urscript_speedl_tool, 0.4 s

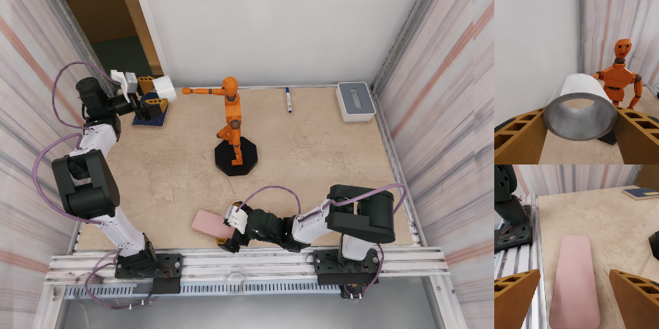R -70 876 280, -83 48 29, 33 0 94, 93. L -263 634 611, 90 0 43, 43 1 -90, 76. Camera 939, 0 87 50, 100 0 0

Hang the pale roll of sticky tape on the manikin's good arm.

speedl(in_tool([-0.037, 0.000, 0.030, 0.00, 0.07, 0.01]), a=5) # right
rq_move(1) # right
speedl(in_tool([-0.008, 0.016, 0.048, -0.21, -0.01, -0.01]), a=5) # left
rq_move(66) # left
